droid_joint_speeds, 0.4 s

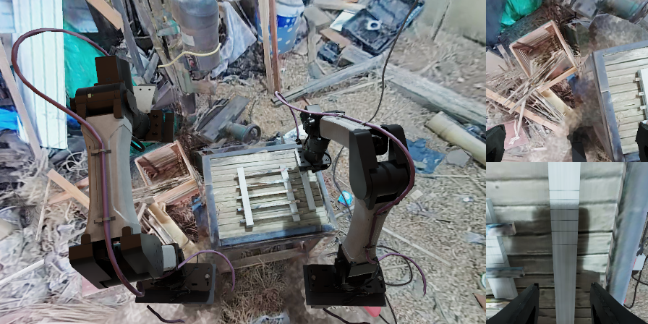R joints 11 110 71 -51 -1 3, 332 -160 48, 0 2 -100, 14 -99 -2, 35. L joints 12 75 91 -79 6 11, 279 270 315, 46 -1 -89, -1 -100 0, 90. Camera -152 38 869, 53 1 -85, 1 -100 -1

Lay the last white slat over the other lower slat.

[0.01, 0.07, -0.09, 0.16, 0.00, 0.01, 0.61, 0.00, 0.00, 0.00, 0.00, 0.00, 0.00, 0.00]
